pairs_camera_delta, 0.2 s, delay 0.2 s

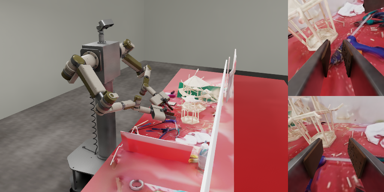R 214 149 1863, 93 21 29, 15 50 -85, 42. L 211 108 2005, 65 65 -39, -74 44 -51, 19. Camera 866, 0 -94 -34

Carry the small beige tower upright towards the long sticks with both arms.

R: position x=+36 y=-3 z=+34 rotation rx=-6.8 ry=-6.2 rz=-17.0 grip=-2 | L: position x=+79 y=-3 z=+44 rotation rx=-16.8 ry=-15.4 rz=-9.8 grip=-1
